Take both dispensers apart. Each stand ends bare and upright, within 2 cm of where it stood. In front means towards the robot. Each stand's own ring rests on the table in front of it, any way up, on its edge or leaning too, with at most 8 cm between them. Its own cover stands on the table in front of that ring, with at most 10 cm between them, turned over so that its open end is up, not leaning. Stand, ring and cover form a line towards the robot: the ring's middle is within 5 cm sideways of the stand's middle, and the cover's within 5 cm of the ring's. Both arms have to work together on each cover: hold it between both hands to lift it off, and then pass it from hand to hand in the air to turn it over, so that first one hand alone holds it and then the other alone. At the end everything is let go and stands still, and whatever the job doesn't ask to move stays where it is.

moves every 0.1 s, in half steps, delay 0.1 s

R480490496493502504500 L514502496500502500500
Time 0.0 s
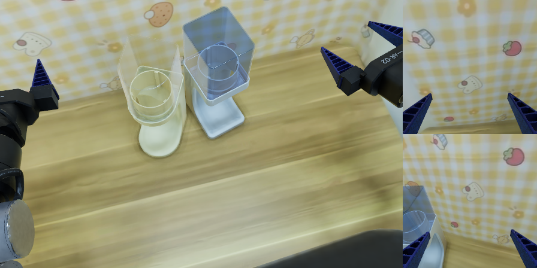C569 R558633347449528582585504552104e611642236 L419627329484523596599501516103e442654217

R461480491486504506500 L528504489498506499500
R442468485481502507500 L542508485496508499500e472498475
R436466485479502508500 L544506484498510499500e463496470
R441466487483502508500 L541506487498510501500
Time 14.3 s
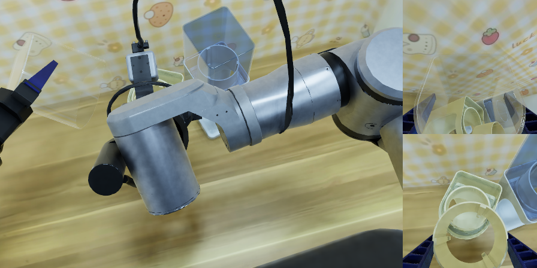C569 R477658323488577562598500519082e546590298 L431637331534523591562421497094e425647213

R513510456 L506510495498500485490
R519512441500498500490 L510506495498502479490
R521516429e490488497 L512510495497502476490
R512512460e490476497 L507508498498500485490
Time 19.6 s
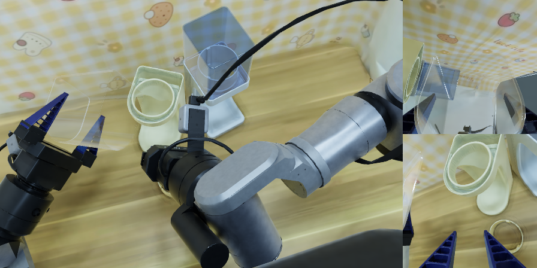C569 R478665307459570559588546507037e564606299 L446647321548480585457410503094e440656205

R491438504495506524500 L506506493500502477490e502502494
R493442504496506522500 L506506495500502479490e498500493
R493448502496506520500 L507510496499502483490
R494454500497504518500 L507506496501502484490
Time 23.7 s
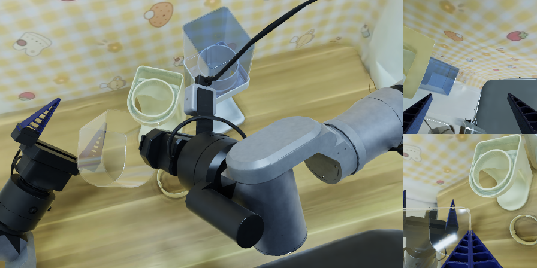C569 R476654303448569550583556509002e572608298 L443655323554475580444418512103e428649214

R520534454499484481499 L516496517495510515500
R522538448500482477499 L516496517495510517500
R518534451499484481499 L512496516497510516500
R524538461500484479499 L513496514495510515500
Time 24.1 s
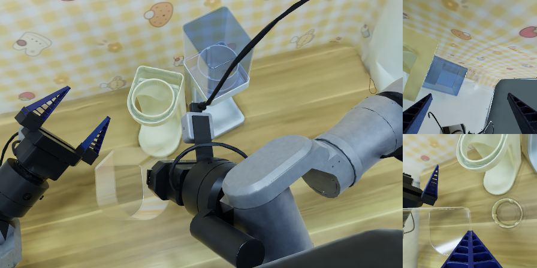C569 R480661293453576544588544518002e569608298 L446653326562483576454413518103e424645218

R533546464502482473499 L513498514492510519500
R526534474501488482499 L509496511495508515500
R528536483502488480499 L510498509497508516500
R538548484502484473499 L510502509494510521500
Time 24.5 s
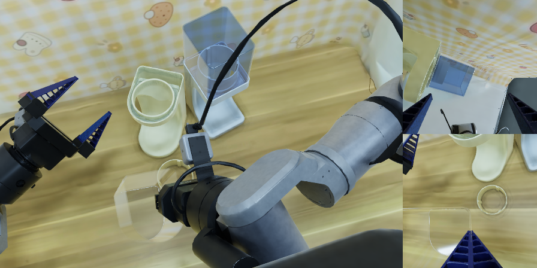C569 R486669287461583540591529529002e567609298 L449653329569493572466409524103e420640221

R531538488500488479499 L504498507495506515500
R531538488502488480499 L506496508495506515500
R538548484503484474499 L510502509492510519500
R531538486500490479499e485490502 L505494510496508513500
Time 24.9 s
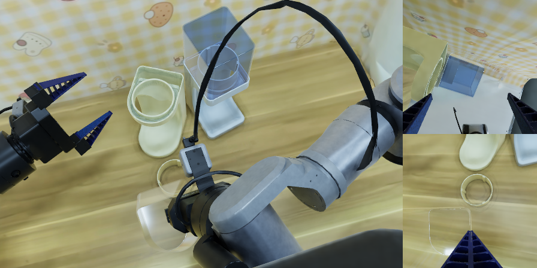C569 R494679284472588537591513539002e564609298 L450652330573505568480407529103e417636224

R528538491501490482499e482488503 L506500508495506515500
R534548489503486476499 L506504508494508519500
R528552489501490482499 L506496508495508515500
R511542497500496494499 L503500503495504509500
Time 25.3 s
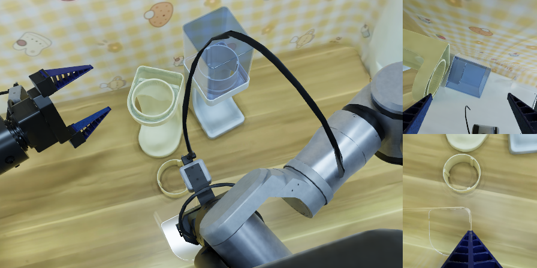C569 R499686282480591536589502545002e561609298 L451651332575514564490406532103e415632227

R504534499 L500504500
R504528499
R502516501501500498529 L499504502
R502506499501500498529
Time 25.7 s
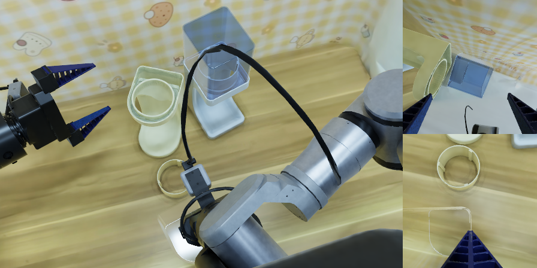C569 R499692282481591536589500546006e561611297 L451651332576517563493406534103e414630228

R505486497500500500520
R506470495e495470509
R502466499e491466510
R500480500
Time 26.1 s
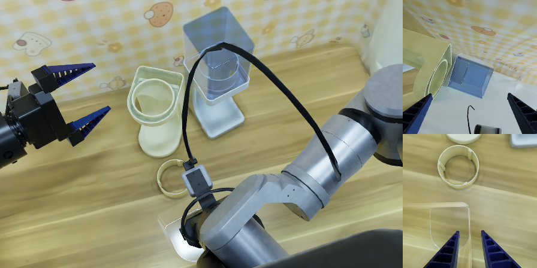C569 R500688281481591536589500546030e560609298 L451651332576517563493406534103e414630228

R502484501
R502482501
R502482501
R502486501
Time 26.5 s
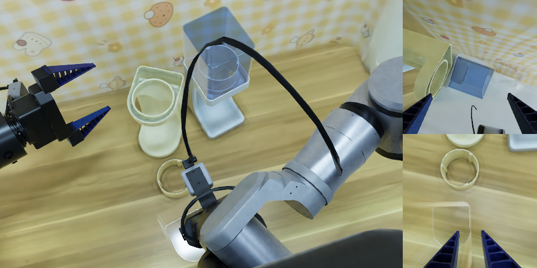C569 R500685281481591536589500546030e560606299 L451651332575517563493406534103e414630228

R502486501e492472506
R502486501e490470505
R504486501
R504492499
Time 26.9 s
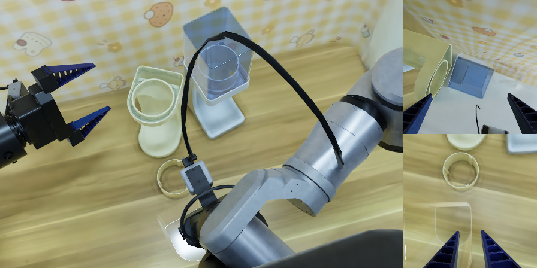C569 R500682280481591536589500546030e559602299 L451651332575517563493406534103e414630228

R502496501
hold
hold
hold
R503494526508502502540 L515490506500504508460
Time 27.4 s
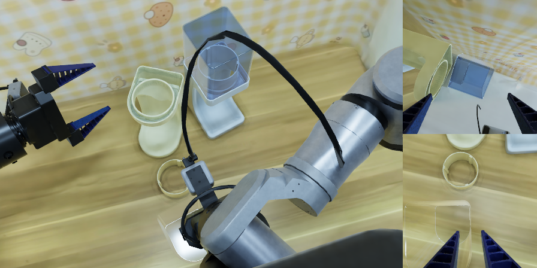C569 R500681280481591536589500546030e559601300 L451651332575517563493406534103e414629229

R502490549515502505540 L528482510500508515460
R504488564523504507540 L539468516501510517461
R505488568525504507540 L541470516499508518480
R507490562521502506528 L540470514499508516492
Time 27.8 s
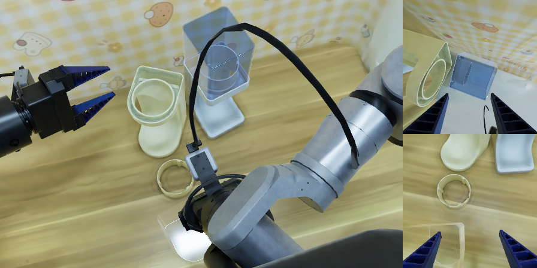C569 R500679291478585548590499544084e562600300 L457648335576526560504407535055e413626232

R506488564521502508511 L540470514501510517500
R506486566524502509500 L541470516501510519500
R507490560521502506500 L539470516499508516500
R516478553522500509500 L538474513499506518500
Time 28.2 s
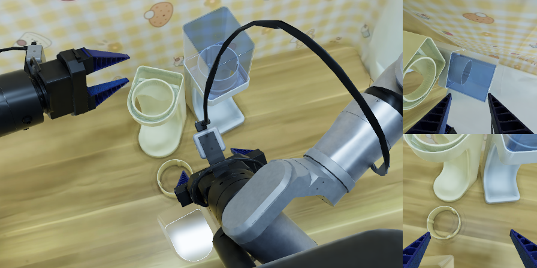C569 R500675305473574562590497543103e567598300 L465643338576536555518408536051e413620237

R522464554525500514500 L538478513500506521500
R521474533519500508500 L531480509502506515500
R523470530519498508500 L527484508502504515500
R523456534523494513500 L529486508503502520500
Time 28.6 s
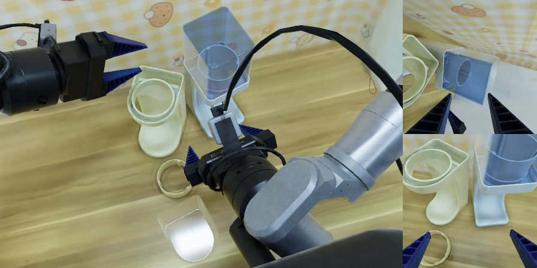C569 R503668315467560573591498542103e573596300 L472639341572546552530412535051e414614242

R525466528518496509500 L527484506504502516500
R524468524518496509500 L527486506501502517500
R526456533523496513500e570514483 L531486509500502521500
R526470526516498509500e566522480 L529482507502504515500e516482523
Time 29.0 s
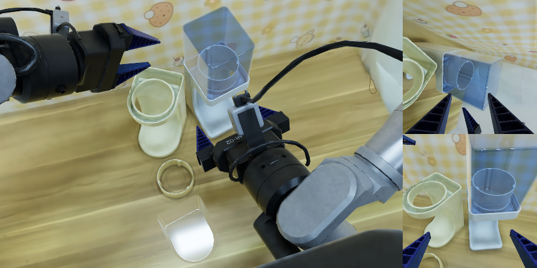C569 R508658322460544580589499545103e582594299 L477637342566555552542416535051e415609245

R520474523514498510500 L526488505500504513500e517486520
R516468523516496511500 L521488506500502513500
R519476520513498506500 L521488506500502513500
R514482515511498505500e539516480 L518494501499502510500
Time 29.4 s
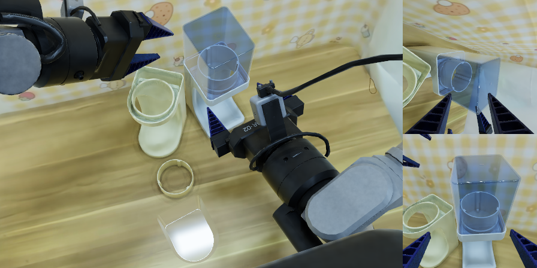C569 R512651328455530584588500547103e593596295 L482635344561561552551421534051e418605249

R510490509507498504500e535522479 L513494500500502508500
R509492511505500504500 L508496500500502506500
R505486510507500504500 L510496501501502504500
R508490509505500504500 L508496500501500504500
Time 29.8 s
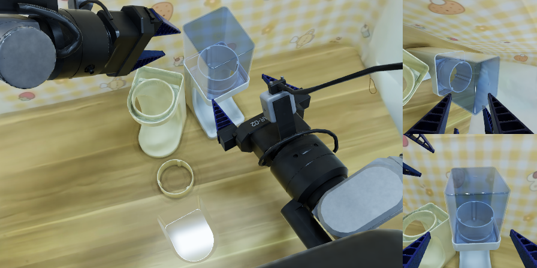C569 R513648330453524585588500548103e599598292 L484634345558564551555423533051e419602252

R508494509504500501500 L508496500501500504500
R506494508504498501500e520510487 L508496500501502504500
R507494506506498502500e521512485 L508496500499502504500
R508494509505500504500 L506498502499500504500
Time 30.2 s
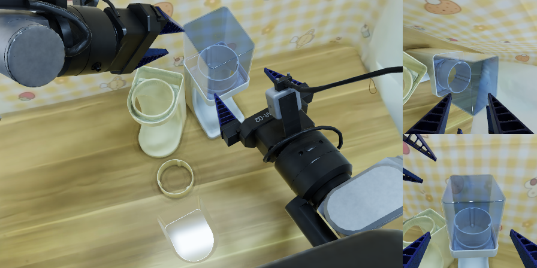C569 R514646332452520586587500549103e602598291 L486633345556565551557425533051e420601253

R503498505
hold
hold
hold
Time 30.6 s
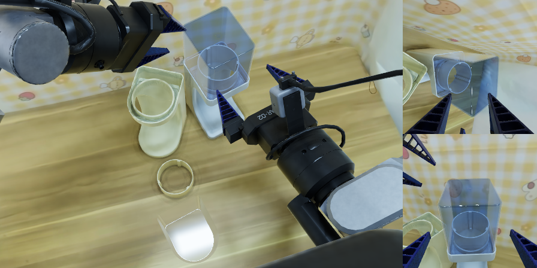C569 R515645333452518586587500549103e603598290 L486633345555566551558426533051e421601253

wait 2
R495502511 L505506504
R487502523 L511510512
R475502543 L516518517
R465504556 L517520522500498500500
R477500541 L509514513
